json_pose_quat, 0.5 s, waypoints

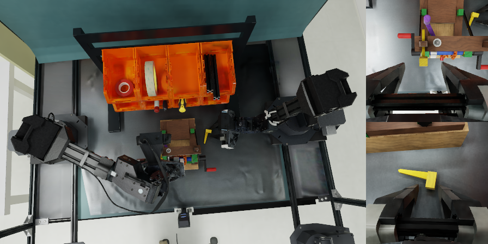R -16 -147 14, 6 70 -71, 99 -11 -2, 28. L -141 60 268, 37 -2 -93, -1 -100 2, 55. Camera -198 -10 1043, 22 -1 -98, -8 -100 0
{"right": {"position": [-0.016, -0.147, 0.014], "rotation": [0.260, -0.692, -0.614, -0.276], "gripper": 0.028}, "left": {"position": [-0.141, 0.060, 0.268], "rotation": [0.011, 0.982, -0.002, 0.191], "gripper": 0.055}}

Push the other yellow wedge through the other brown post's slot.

{"right": {"position": [-0.016, -0.143, 0.015], "rotation": [0.263, -0.696, -0.609, -0.276]}, "left": {"gripper": 0.056}}
